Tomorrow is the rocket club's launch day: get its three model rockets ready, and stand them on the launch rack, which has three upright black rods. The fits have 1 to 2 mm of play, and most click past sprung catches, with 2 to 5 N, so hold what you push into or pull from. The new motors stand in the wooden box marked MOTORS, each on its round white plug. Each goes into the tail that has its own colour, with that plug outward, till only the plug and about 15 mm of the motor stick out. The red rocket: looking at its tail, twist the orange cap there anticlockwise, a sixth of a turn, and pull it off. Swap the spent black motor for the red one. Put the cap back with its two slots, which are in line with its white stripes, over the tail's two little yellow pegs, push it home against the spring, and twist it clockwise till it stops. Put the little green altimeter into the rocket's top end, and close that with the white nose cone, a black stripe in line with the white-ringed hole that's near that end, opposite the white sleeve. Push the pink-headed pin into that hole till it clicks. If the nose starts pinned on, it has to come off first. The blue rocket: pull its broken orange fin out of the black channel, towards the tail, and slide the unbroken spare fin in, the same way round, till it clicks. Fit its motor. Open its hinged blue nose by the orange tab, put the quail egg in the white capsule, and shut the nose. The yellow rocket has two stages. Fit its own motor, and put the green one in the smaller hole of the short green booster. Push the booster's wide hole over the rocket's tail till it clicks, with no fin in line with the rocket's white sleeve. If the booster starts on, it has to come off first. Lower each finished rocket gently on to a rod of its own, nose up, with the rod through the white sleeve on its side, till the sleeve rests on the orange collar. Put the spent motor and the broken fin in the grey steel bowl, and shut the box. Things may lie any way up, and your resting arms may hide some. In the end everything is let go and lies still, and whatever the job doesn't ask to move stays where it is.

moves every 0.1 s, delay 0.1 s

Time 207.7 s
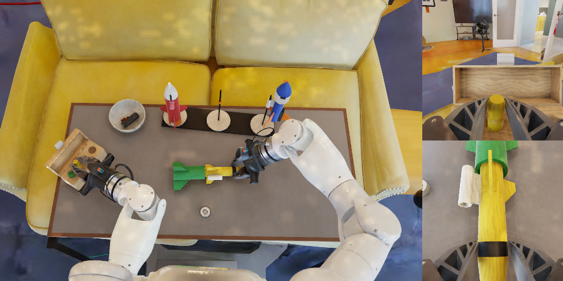C566 R518808359441581492493505600030e590728295 L391792361417524550552502585017e434764248

R524470509 L499474500
R523474508 L500474500
R516481506 L507477500498503497490e512501495
R509485506 L513480501495506494490e515500492
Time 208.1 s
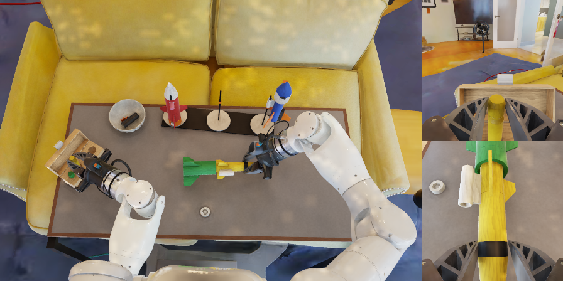C566 R527799360442581492494505600030e595724293 L391783361417525550553503585017e437764246

R503490504 L533492500492510491490
R501493505 L550503501490513489490
R499495505 L562514502490515488490
R499495505 L564516502491516488490
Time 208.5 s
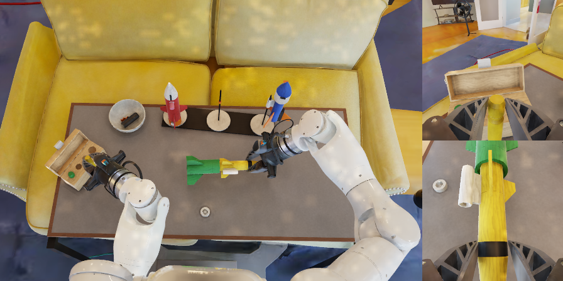C566 R529797360441581492493505600030e596722293 L407783360430543557566507575017e442764242

R499495505e503492502 L565522502491517488508e519498490
R499497503e503492502 L563523503491517488500e517498492
R502500501 L552524503492516489500
L542522506494516491500
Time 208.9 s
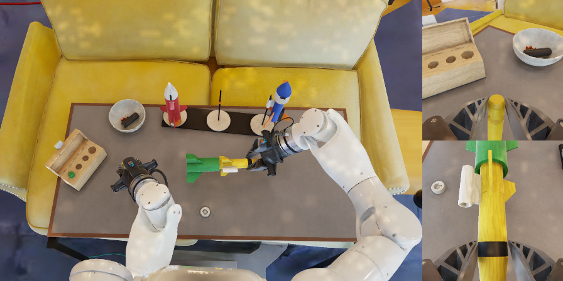C566 R529796361441581493493504600030e597721294 L433793360454562563583504556017e448763239

L521520508496511495500
L504517511498505497500
L493512515
L490510517499501499500e489503517
